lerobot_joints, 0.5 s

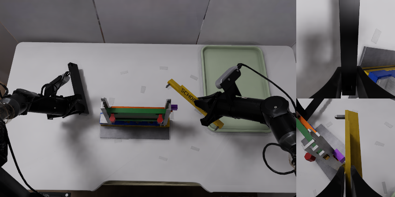R joints 2 80 -47 61 49 -78, 308 -153 224, 38 67 -64, 73 -64 -24, 6. L joints 12 111 -51 -56 44 39, 334 248 56, 19 -56 -81, 26 -77 59, 16. Camera 32 2 929, 37 0 -93, 2 -100 1
{"right_j1.pos": 1.7, "right_j2.pos": 80.3, "right_j3.pos": -47.4, "right_j4.pos": 60.5, "right_j5.pos": 48.9, "right_j6.pos": -78.4, "right_grip.pos": 6, "left_j1.pos": 12.2, "left_j2.pos": 110.8, "left_j3.pos": -50.6, "left_j4.pos": -55.9, "left_j5.pos": 44.5, "left_j6.pos": 38.6, "left_grip.pos": 16}

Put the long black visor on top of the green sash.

{"right_j1.pos": 1.7, "right_j2.pos": 80.6, "right_j3.pos": -47.4, "right_j4.pos": 60.7, "right_j5.pos": 48.8, "right_j6.pos": -78.5, "right_grip.pos": 0, "left_j1.pos": 12.3, "left_j2.pos": 113.0, "left_j3.pos": -50.0, "left_j4.pos": -58.2, "left_j5.pos": 43.0, "left_j6.pos": 41.8, "left_grip.pos": 0}
